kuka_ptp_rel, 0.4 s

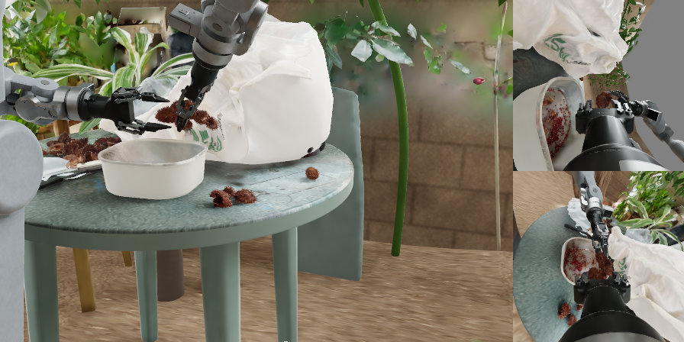R joints -36 -3 -29 124 19 -6 -26, 373 -242 153, 43 50 -75, 89 -7 46, 69. L joints 32 -56 46 -88 -115 21 20, 387 -188 156, 11 -99 -6, -21 -8 97, 58. Camera -605 -702 359, 91 29 -29, 30 -95 0

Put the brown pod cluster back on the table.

R: PTP_REL {A1 -0.16, A2 -2.11, A3 -0.36, A4 -3.50, A5 0.63, A6 5.34, A7 -0.75}
R: GRIP(27.4)
L: PTP_REL {A1 0.61, A2 4.54, A3 0.04, A4 -4.00, A5 3.39, A6 -2.51, A7 0.29}
L: GRIP(58.3)
